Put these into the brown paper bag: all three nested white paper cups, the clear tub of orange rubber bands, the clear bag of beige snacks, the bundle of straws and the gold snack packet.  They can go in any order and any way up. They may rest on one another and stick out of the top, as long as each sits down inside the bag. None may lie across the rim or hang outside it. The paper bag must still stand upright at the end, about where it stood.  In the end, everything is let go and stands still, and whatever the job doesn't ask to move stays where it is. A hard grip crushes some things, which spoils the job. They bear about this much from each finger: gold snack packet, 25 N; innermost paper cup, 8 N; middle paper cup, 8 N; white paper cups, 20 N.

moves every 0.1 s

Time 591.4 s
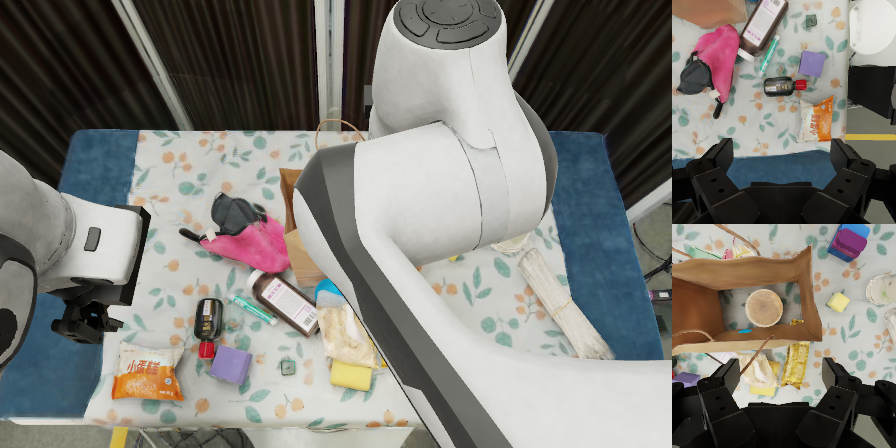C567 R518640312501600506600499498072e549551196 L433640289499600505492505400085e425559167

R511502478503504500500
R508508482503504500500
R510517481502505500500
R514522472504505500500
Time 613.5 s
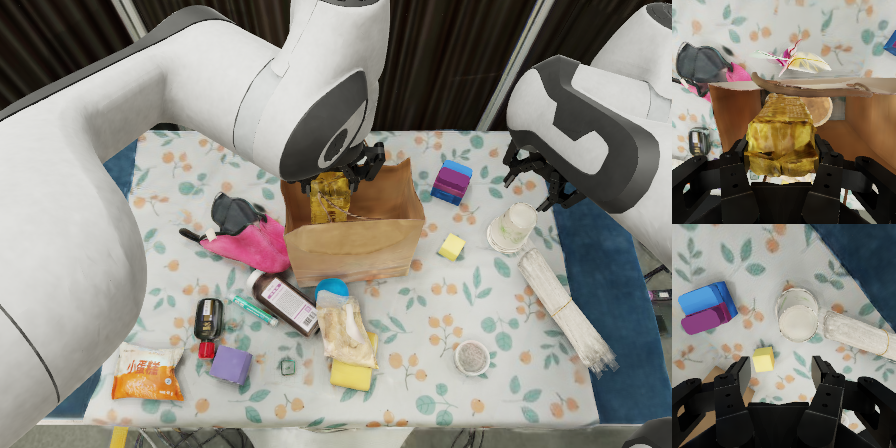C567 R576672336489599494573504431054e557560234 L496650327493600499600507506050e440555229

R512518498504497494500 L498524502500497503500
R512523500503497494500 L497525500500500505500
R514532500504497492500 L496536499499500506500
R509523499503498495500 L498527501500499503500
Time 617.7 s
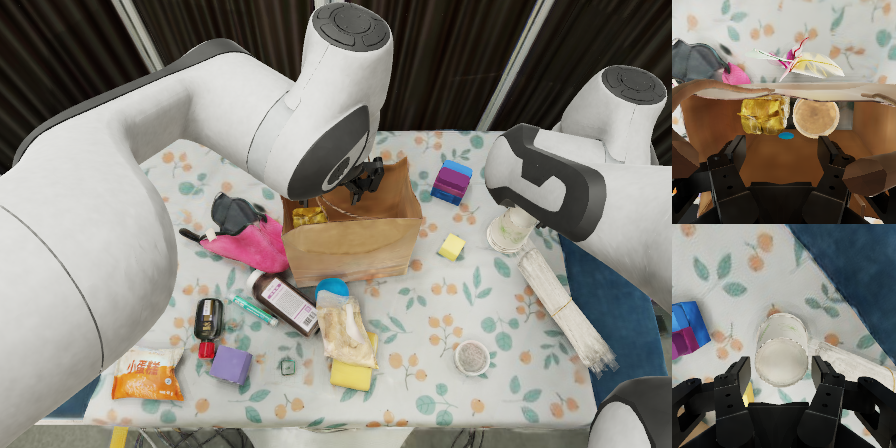C567 R581688335500600500576500435054e557563238 L496657328492600500599508508064e440556231

L497453493500500493500
L493455487500501494500
L492466485500501496500
L493475489
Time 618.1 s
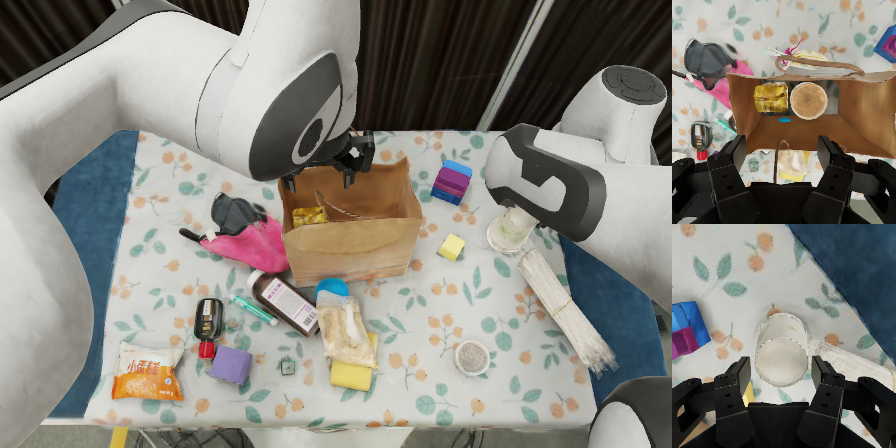C567 R581688335500600500576500435054e557563238 L493639324499600501600501507064e437553220

L498491494
L501499498
L501502500
L501501500
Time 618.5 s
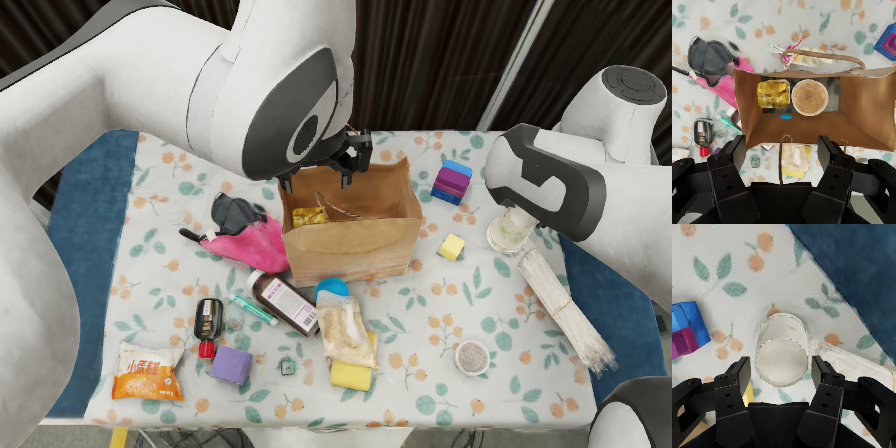C567 R581688335500600500576500435054e557563238 L492638323499600500600501507064e437552219

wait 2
R500505500
R500510500
R501513501
R501509502
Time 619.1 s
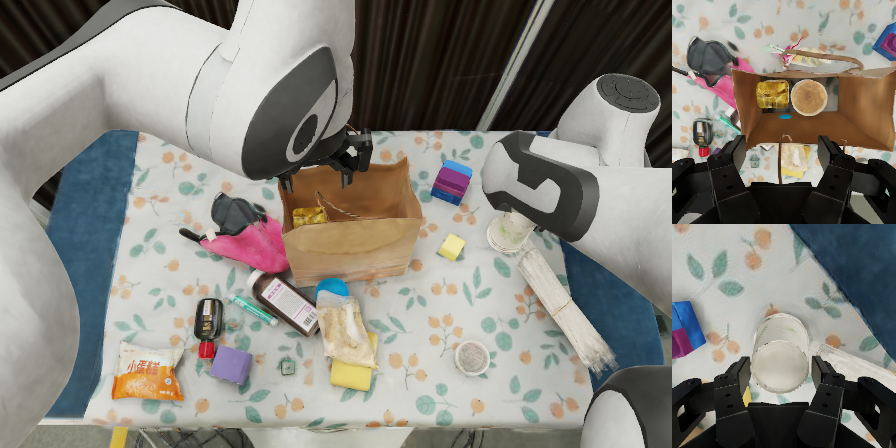C567 R581692335500600500576500435054e557564240 L493638323500600500600500507064e437552219

R500506502
R500505501
R500508501
R500509501
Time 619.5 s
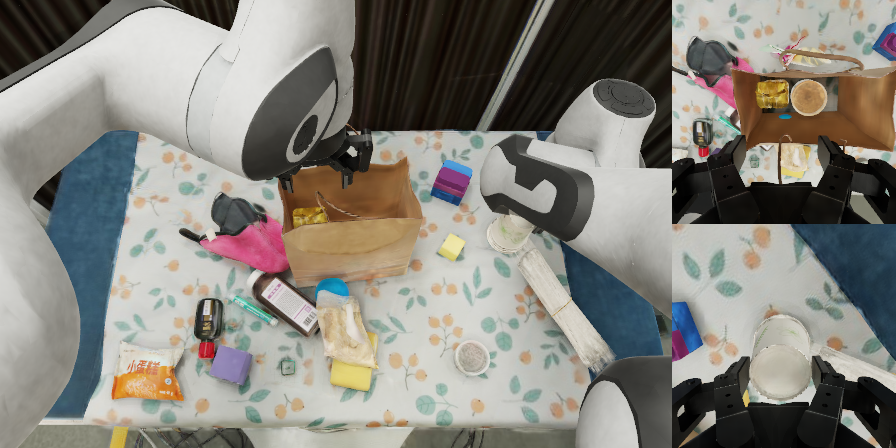C567 R582694335500600500576500435054e557564241 L493638323500600500600500507064e437552219

R500507501
R500505501
R499504501
R499504501
R500504501
R500504501
R499504501
R499504501
R500503501
R500487501 L486490494500500500521
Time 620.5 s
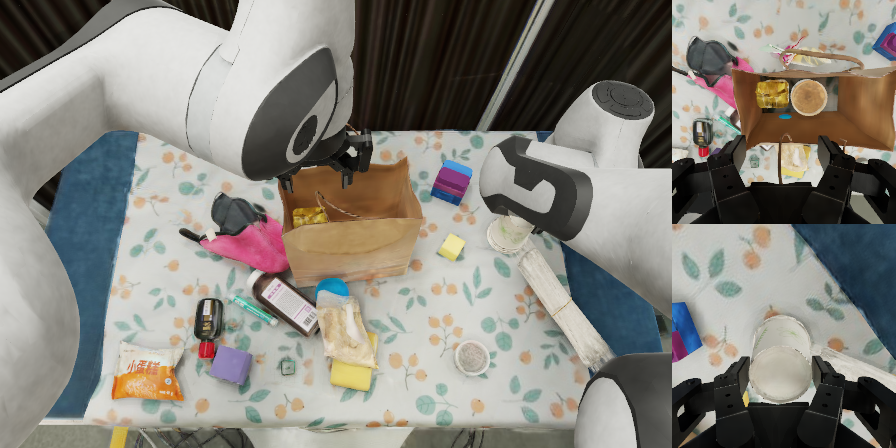C567 R582694335500600500576500435054e557564240 L492637323500600500600500507065e436552217

R499470501 L471480488500500500521
R500451500 L457470482500499500518
R501446498 L456469481499500499509
R496450498499497499500 L457471482
